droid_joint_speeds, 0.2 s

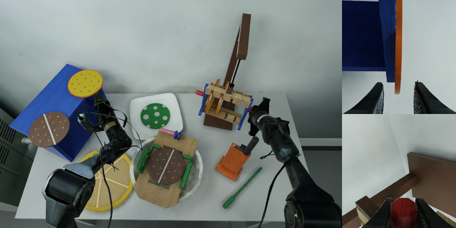R joints -2 93 -65 -4 18 110, 458 -311 189, 74 -4 -68, -64 29 -71, 17. L joints -21 110 -60 -59 -64 -56, 497 281 229, 88 48 0, -1 1 100, 23. Camera -2 -11 944, 51 2 -86, 0 -100 -2

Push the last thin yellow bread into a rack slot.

[0.00, 0.00, 0.00, 0.00, 0.00, 0.00, 1.00, 0.00, 0.00, -0.01, 0.00, 0.01, 0.00, 0.76]
